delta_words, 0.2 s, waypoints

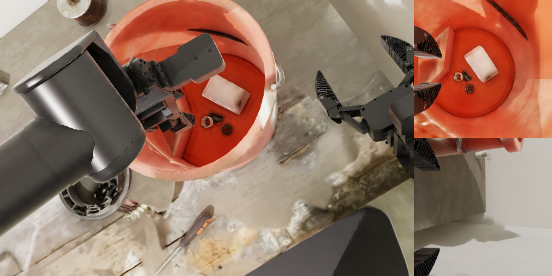R 51 707 219, -44 27 86, 89 -1 46, 105. L -231 680 135, 1 100 9, 43 8 -90, 36. Camera 855, -26 96 11, 97 26 0

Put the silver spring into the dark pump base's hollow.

L right 3 down 31 near 1 tipnear 2 open 1
